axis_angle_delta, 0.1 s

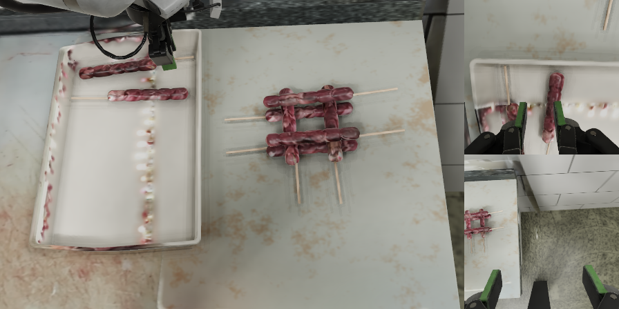R 350 -315 551, 48 1 -88, 0 -100 -1, 91. L 615 245 93, 2 0 -100, -99 -13 -2, 34. Camera -8 5 856, 48 14 -86, 6 -99 -12

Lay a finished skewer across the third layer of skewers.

right gripper: 9.1
left position: 0.5 3.7 0.2; rotation: 0.07 0.83 -0.56 1.5; gripper: 3.4
